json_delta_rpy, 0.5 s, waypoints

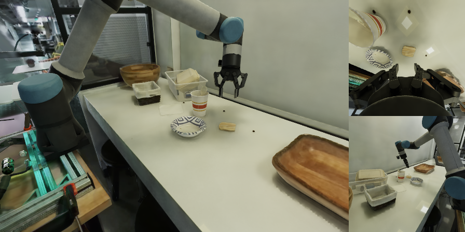R 585 -310 146, -37 -23 -90, 63 -77 -6, 49. Camera -52 -685 418, 59 67 -46, 73 -68 -5

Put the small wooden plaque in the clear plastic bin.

{"arm": {"position": {"x": -24.9, "y": -22.0, "z": -88.4}, "rotation": {"roll": -17.5, "pitch": 15.0, "yaw": -12.9}}}
